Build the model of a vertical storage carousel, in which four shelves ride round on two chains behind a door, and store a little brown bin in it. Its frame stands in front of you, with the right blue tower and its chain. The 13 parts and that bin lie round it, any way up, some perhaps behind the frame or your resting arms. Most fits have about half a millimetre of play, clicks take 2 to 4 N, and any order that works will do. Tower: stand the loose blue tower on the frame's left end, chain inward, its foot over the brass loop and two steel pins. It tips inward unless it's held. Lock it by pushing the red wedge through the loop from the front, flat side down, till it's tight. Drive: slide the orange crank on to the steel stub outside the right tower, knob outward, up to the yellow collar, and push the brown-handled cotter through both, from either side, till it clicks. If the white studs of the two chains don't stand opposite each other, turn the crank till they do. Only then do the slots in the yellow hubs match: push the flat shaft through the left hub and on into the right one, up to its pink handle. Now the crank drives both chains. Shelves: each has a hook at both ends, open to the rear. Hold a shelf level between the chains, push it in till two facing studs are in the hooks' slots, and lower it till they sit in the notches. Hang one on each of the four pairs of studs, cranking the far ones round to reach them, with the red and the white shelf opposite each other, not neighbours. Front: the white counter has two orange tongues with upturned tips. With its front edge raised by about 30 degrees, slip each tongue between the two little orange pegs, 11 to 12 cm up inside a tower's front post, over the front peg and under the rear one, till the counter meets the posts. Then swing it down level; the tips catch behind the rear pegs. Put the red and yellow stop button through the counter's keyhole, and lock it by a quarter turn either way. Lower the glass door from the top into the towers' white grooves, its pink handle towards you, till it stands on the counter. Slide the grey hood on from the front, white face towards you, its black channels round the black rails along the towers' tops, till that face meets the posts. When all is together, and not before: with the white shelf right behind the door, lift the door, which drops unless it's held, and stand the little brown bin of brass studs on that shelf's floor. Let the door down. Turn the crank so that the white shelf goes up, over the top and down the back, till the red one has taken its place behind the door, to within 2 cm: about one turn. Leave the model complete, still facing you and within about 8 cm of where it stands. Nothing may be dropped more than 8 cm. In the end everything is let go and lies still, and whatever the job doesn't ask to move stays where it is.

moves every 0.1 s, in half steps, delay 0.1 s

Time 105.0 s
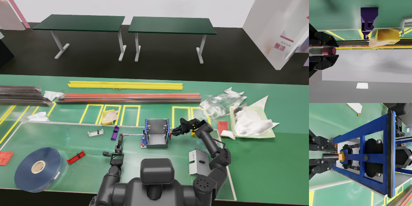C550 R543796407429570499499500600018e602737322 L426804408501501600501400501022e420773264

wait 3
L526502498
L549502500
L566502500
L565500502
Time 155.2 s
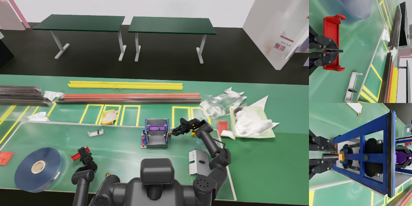C550 R543796407429570499499500600018e602737322 L353804367440553560574509566008e401756246

L554494511499504502492
L563494508497504500492
L577496512497506498492e524522507
L552494510e521520508
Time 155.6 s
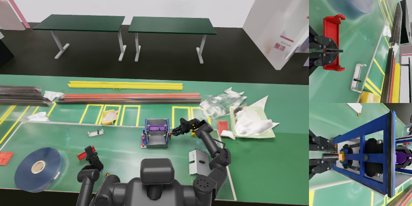C550 R543796407429570499499500600018e602737322 L365804368442555560576511564008e403758247

L552492510500504500492
L562492509499504502492
L578494511498506499492
L552494510
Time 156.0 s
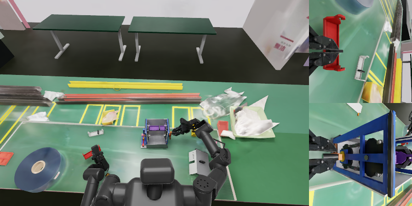C550 R543796407429570499499500600018e602737322 L375804369443556560578512562008e406760247

L550494508498506499492
L561494507498506499492
L576492510500508497492e526520508
L553494508e521516508
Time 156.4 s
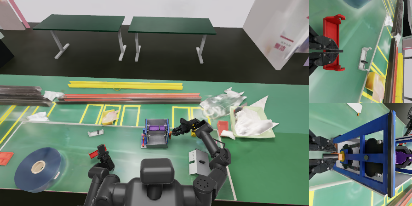C550 R543796407429570499499500600018e602737322 L389804370447558562581512558008e409763249

L551492507501504498492
L561492507498506499492
L577494508498510499492
L553492508501506498492
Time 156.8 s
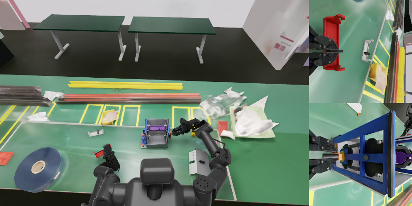C550 R543796407429570499499500600018e602737322 L401803371450559563583512554008e412766251

L553494505500506497492
L561492507500508497492
L576492507500510497492
L551492504500506500492
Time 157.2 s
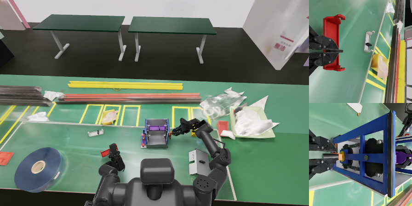C550 R543796407429570499499500600018e602737322 L413803372454561565586511550008e415768253

L553492505501508498492
L561492507501510498492
L576492507501512498492
L551492504501508498492e521512508
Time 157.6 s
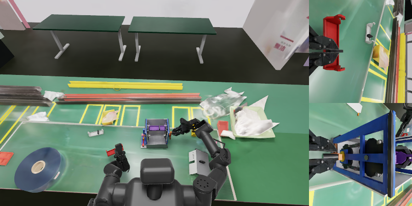C550 R543796407429570499499500600018e602737322 L425802372459561568589511544008e418770254

L553492505501508498492e521510508
L563492505501508498492
L577492505502512497492
L551492504501508498492
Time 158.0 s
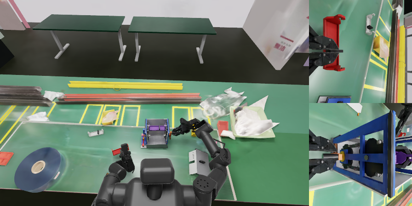C550 R543796407429570499499500600018e602737322 L438802373465562570592509538008e422772256

L549492503501508498492
L563490505502510497492
L577492502502512497492
L551492504503508500492
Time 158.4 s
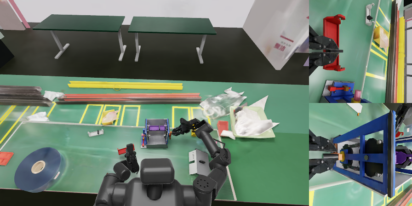C550 R543796407429570499499500600018e602737322 L448801373470562572594508533008e424773258

L551494504503510500492
L561492504503512500492
L577492502501514498492
L552494502501508498492
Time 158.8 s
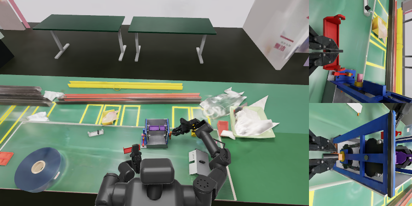C550 R543796407429570499499500600018e602737322 L460800374476561575596507525008e427775261

L549492503503508500492
L559492503503510500492
L574490503504512498492
L548492505503508500492
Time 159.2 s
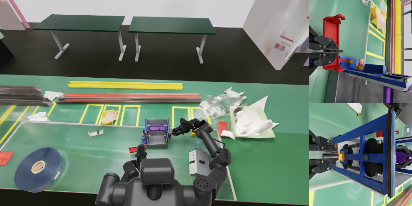C550 R543796407429570499499500600018e602737322 L474799374483560578598505518008e432776264

L551492504504506498492
L561490507506508499492
L578490504505510496492
L551492504504506498492
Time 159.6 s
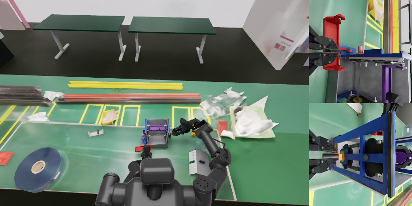C550 R543796407429570499499500600018e602737322 L486798374488558580599504512008e436777268

L551492504504506498492
L560490508507508497492e515504528
L571488506507510497492e517504531
L549490507506506499492
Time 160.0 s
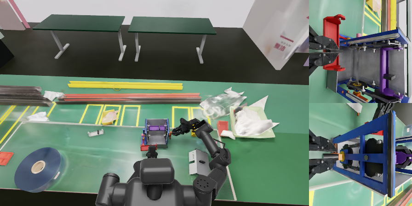C550 R543796407429570499499500600018e602737322 L498796375493556583600502507008e440778271

L541490507506504499492
L537492506506504499492
L537492504506504499492
L528494505504502498492e501500523
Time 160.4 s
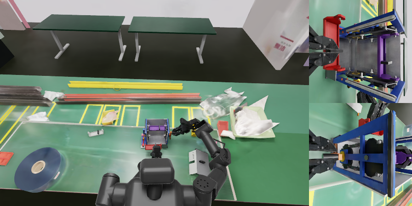C550 R543796407429570499499500600018e602737322 L506795376496553585600501504008e442778275

L524494504504502498492e497500525
L515494506
L512496504502502501492
L512496504
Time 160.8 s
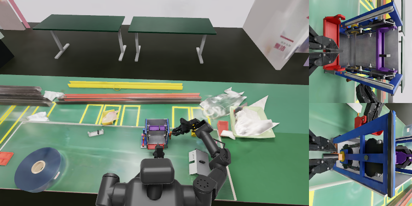C550 R543796407429570499499500600018e602737322 L510795376498552585600500502008e443778278

L510496502503502500492
L510496502e494500515
L509496504e495500518
L504496505
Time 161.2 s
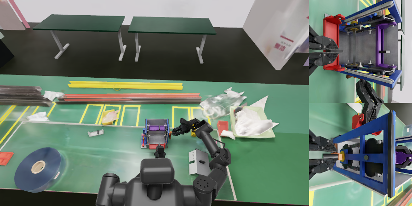C550 R543796407429570499499500600018e602737322 L513794377499551586600500501008e443778279

hold
hold
L498498503
L498498503
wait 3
L498496520
L498494538
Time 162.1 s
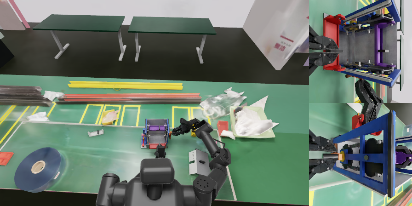C550 R543796407429570499499500600018e602737322 L513794377499551586600500501008e443778281

L496492544
L497494535
L498496528e494496530
L498498523e491496530
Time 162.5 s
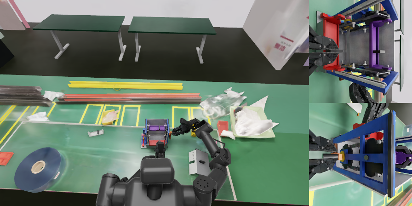C550 R543796407429570499499500600018e602737322 L513793385499552586600499501008e445778286

L498498520
L500500514
L501500513
L501498513
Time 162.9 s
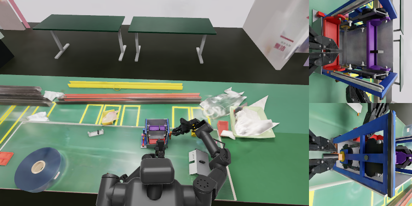C550 R543796407429570499499500600018e602737322 L512793388498551586600500502008e444777290

L501500513e489496522
L501500513e487496522
L499498509
hold
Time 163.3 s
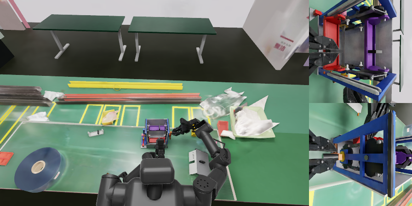C550 R543796407429570499499500600018e602737322 L512793390499551586600500502008e443777293

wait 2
L499502504
L499502509
L499502512
L499500512
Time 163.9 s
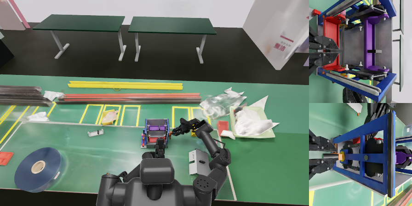C550 R543796407429570499499500600018e602737322 L512793392499551586600500501008e443776295

L500500514e491494520
L501498513e489494522
L498498513
L502500511
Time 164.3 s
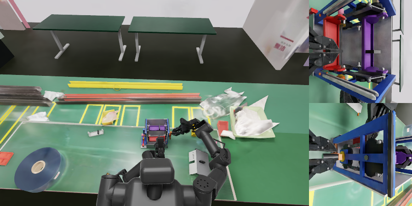C550 R543796407429570499499500600018e602737322 L512793394499551586600500502008e442776297

L500500510
L501498513
L501498513
L501498513e492494519
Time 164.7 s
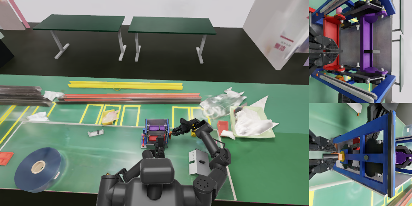C550 R543796407429570499499500600018e602737322 L512793396498551586600500502008e442775299

L502500511e491494520
L500498514
L500500510
L500500507
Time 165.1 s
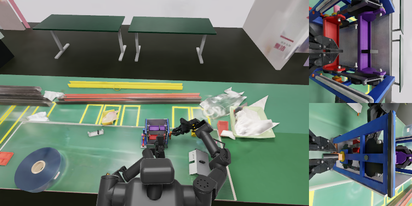C550 R543796407429570499499500600018e602737322 L512793398498551586600500502008e441774302

hold
hold
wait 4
R501502506 L501504498
R504502512 L501510498
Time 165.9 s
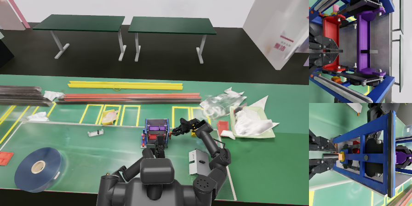C550 R543796407429570499499500600018e601737323 L512793399499551586600500502008e441774302

R503506524 L500512497
R503512534 L500512497
R503524541 L498508499500502503516e489496509
R502536543 L497510498500502503516e488496511
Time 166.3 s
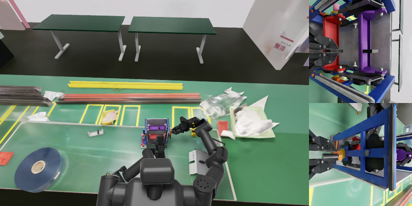C550 R542797413428569499498499600018e594736328 L513793399499550587600499501009e441774302

R503550531 L496510495498500503513
R504560522 L502518490495502504506
R505568506496504495490 L505518457492504504500
R504572491497508493490 L506514426489506505500
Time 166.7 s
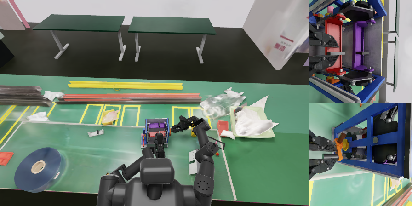C550 R542802418428569499498499600018e582734336 L511788402498546589600498504022e440773304

R500500500500500500490 L500500500500500500500
R500500500500500500490 L500500500500500500500
R499490504 L492512490497498505500
R501496508 L501506481
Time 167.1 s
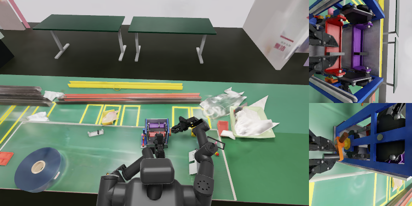C550 R542805418429570501499498600018e581735336 L511786399497547588600498504023e440774304

R499490504502500501526 L500510493
R501492506502500501526 L500508493
R501492506502500501522 L500508493
R500490507502502501509e507500497 L501508496
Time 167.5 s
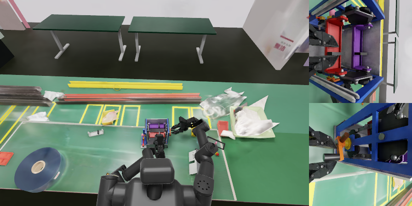C550 R542805418428570500499498600041e582735335 L511787398497547588600499504023e440774303

R500490507e510500497 L501506496
R502496504 L500504497
hold
R499496502
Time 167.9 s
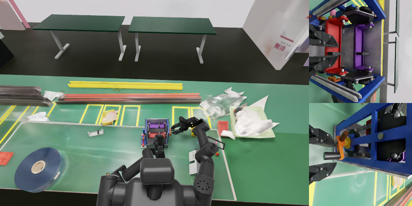C550 R543805419428570501499498600042e582735335 L511787398497547588600499504023e440774303

R499496502
hold
R517502500
R532500500
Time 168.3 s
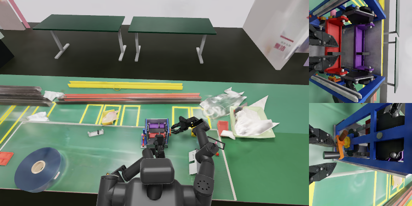C550 R543804419428570501499497600042e582735336 L511788398497547588600499504023e440774303

R538498502
R531498505
R524498500501502498500
R513498499
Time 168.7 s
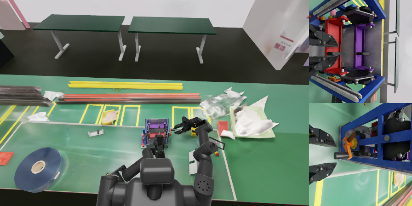C550 R549804419429570503501497600042e579733337 L511788398497547588600499504023e440774303

R507498500
hold
hold
R530498496496498488500 L500488483
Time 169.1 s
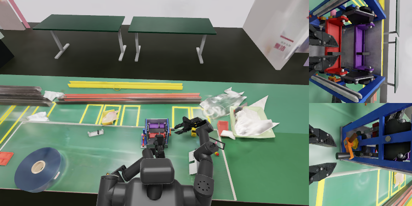C550 R550804419429570503501497600042e580732338 L511788398497547588600499504023e440774302

R556498493493496475500 L503478465
R533464499493496478500 L504474459
R500440500494494484500e584494464 L506478460
R479440505499496487500e599506453 L504482471
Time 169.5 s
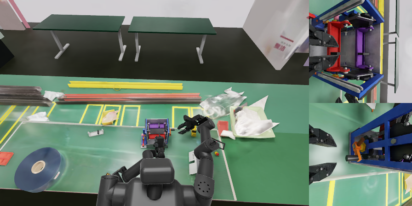C550 R556800417437578495496503600042e577724341 L511784390497548588600500504023e440775299

R482450505505500479500e663530421 L501480474e510508472
R461444507506504487500e707558401 L500478476e513510470
R433444502506500492500e716594388 L502480477
R420450495505496493500e718636382 L500482486
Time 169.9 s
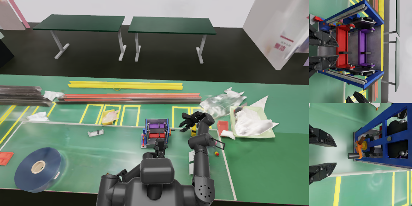C550 R561796418450586499501502600042e571707346 L511782384497548588600500503023e441776295

R422456496504494498500e710678379 L501482488
R428460501506492502500e695712383 L502482487
R439460511508492506500e670736390 L502482490e517506475
R450460519510494507500e639748400 L501484491e520506472
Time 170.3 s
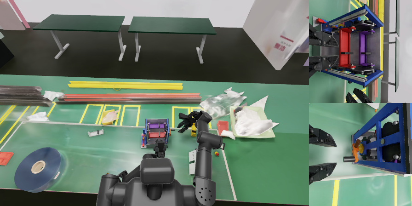C550 R555795415453588495499505600042e583698343 L511780381497548588600501503023e442777293

R464460526513498506500e605746410 L499488492
R479464527511502505500e574734422 L499486494
R489464529510504507500e546714435 L499484494
R499468529510508507500e522684447 L501486496e514502483
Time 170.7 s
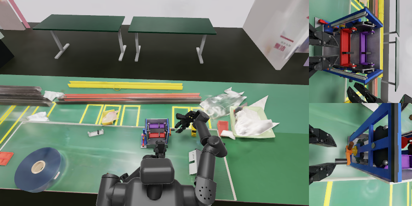C550 R550794415453588494494504600042e594709337 L511779379497548588600500503023e444778289

R506474526508510506500e507650459 L500490500e513502485
R511478522507512507500e497612469 L500492503
R512484518504510508500e494572481 L498490506
R500490510501508508500 L498490506
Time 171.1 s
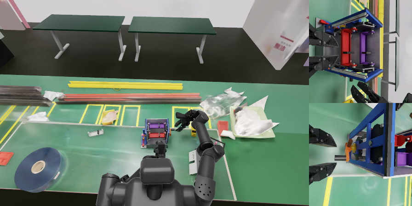C550 R551790418451587498497500600042e597724332 L512779378497548588600500503023e445778288

R496500502 L498492506
R496502499 L499492504
L500494503
L500496503
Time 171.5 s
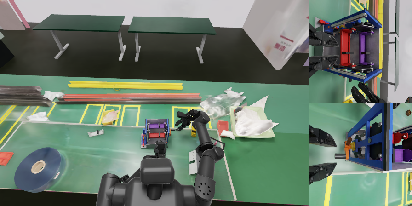C550 R551790418450587499498500600042e596727331 L511778379497548588600499504023e445778288

hold
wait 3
R491518499
R481536496
R475544494
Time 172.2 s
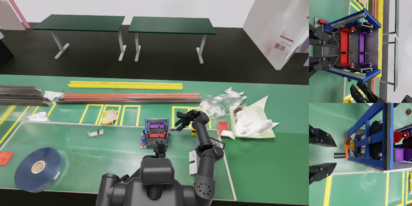C550 R549793418450587500499500600042e596727332 L511778379497548588600499504023e445778288

R476546496e491492509
R476544496e492486511
R485546494
R488524496498498499468
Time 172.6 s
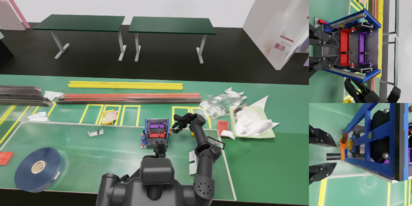C550 R544802418450587500499500600042e594728333 L511778379497548588600499504023e445778288

R495510497499500502468
R502500501500500500475
R501500498500500500490
R501500498500500500493
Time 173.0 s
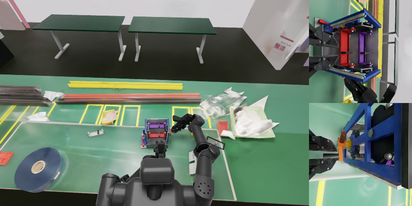C550 R543803418450586499499500600018e592729333 L511778379497548588600499504023e445778288

R501500498500500500493
R500500500500500500493
R502504501
R500508503
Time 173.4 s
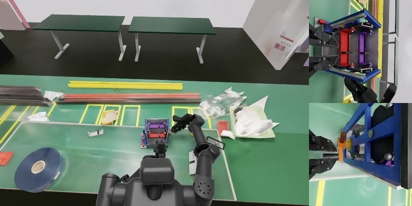C550 R543803418450586499499500600018e592728334 L511778379497548588600499504023e445778288

R501520506e485492511
R500530507e478494514
R502542501
R502548494
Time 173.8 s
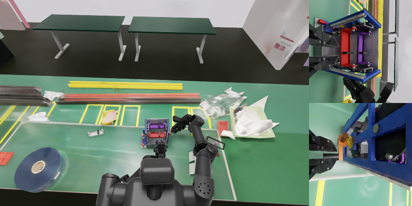C550 R543807419449586499499500600018e590728335 L511778379497548588600499504023e445778288

R503550482
R502548472
R502540462
R501534454
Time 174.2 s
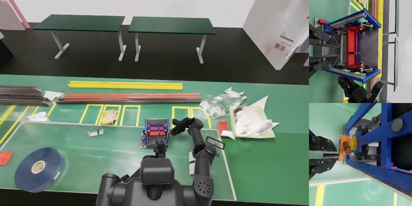C550 R543815416449586500499499600018e590731333 L511778379497548588600499504023e445778288

R501522447
R500512444e550488471
R500496448e550480474
R501488450
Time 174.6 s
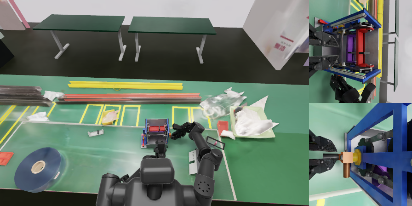C550 R544819405450586500499500600018e600731327 L511778379497548588600499504023e445778288

R501476457
R502468462
R501460474
R501454481
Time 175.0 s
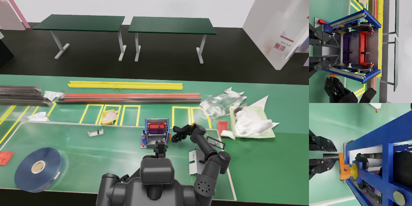C550 R544814398450586499499500600018e607727322 L511778379497548588600499504023e445778288

R500450493
R502450501
R501452516
R500454524e496470517
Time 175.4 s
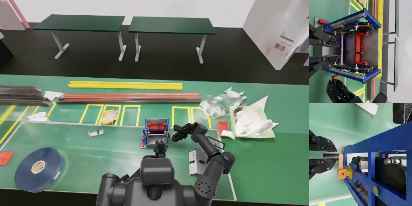C550 R544804397450586499498501600018e610723322 L511778379497548588600499504023e445778288

R500460534e487474522
R501466544
R501478540
R501488530
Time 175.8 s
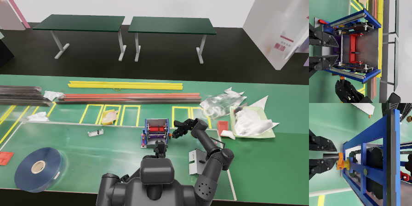C550 R544798404450586498498501600018e608720325 L511778379497548588600499504023e445778288

R502496518
R500498517
R501498516
R501498513
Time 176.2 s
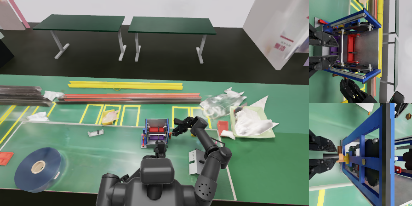C550 R544797407449586499498501600018e606720327 L511778379497548588600499504023e445778288

R501500513
R500500510
R501500506
hold
